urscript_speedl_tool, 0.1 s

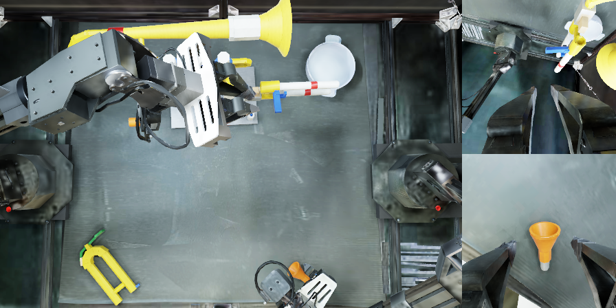R 172 810 -229, -2 96 29, 64 -21 74, 62. L 39 496 117, 67 74 -2, -21 21 95, 16. Camera 857, 2 100 8, 100 -2 0

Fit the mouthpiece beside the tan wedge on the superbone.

speedl(in_tool([0.000, 0.004, 0.030, 0.00, 0.00, 0.00]), a=5) # right
rq_move(1) # right
speedl(in_tool([0.000, 0.000, 0.000, 0.00, 0.00, 0.00]), a=5) # left
rq_move(192) # left
